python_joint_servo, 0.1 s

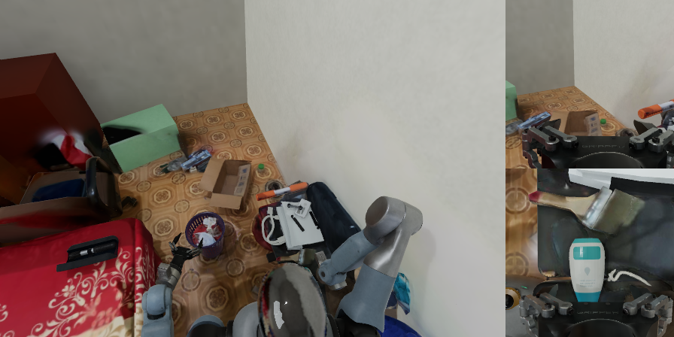R joints -109 -65 33 139 146 12 23, 260 -225 483, 17 3 -98, 22 -98 0, 104. L joints 94 -62 -72 -134 -41 34 23, 421 334 710, 93 -26 -26, -27 -96 0, 104. Camera -67 77 1722, 65 -3 -76, -5 -100 -1
right.servo_j([-1.905, -1.134, 0.570, 2.422, 2.552, 0.210, 0.396])
right.gripper.move(0.104)
left.servo_j([1.646, -1.074, -1.251, -2.339, -0.718, 0.586, 0.404])
left.gripper.move(0.104)

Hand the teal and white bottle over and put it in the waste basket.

right.servo_j([-1.909, -1.135, 0.569, 2.422, 2.551, 0.212, 0.396])
right.gripper.move(0.102)
